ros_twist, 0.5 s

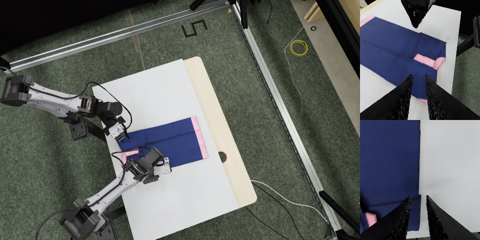R 289 -124 48, 18 -5 -98, -8 -100 4, 31. L 210 61 71, 24 -69 -68, -93 -35 3, 26. Camera 383 -209 1218, 8 23 -97, 94 -33 0

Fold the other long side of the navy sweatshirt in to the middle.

right_twist: {linear: {x: -0.001, y: 0.001, z: -0.002}, angular: {x: 0.00, y: 0.02, z: 0.00}}
right_gripper: {position: 0.030}
left_twist: {linear: {x: 0.000, y: 0.001, z: 0.000}, angular: {x: 0.00, y: 0.00, z: 0.00}}
left_gripper: {position: 0.026}
